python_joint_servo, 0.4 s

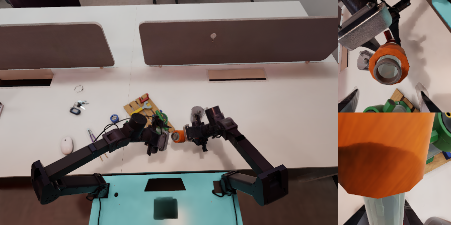R joints 19 69 50 -47 -34 -77, 219 -126 118, 9 64 -77, 96 14 23, 35. L joints -51 72 56 -22 19 63, 196 -17 195, 19 -79 -58, -78 23 -58, 71. Camera -112 -27 968, 48 0 -88, -3 -100 -1
right.servo_j([0.336, 1.212, 0.876, -0.821, -0.596, -1.336])
right.gripper.move(0.035)
left.servo_j([-0.889, 1.248, 0.976, -0.384, 0.324, 1.099])
left.gripper.move(0.071)

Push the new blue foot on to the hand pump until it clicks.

right.servo_j([0.329, 1.214, 0.872, -0.829, -0.540, -1.319])
right.gripper.move(0.000)
left.servo_j([-0.764, 1.237, 1.008, -0.575, 0.277, 1.025])
left.gripper.move(0.072)
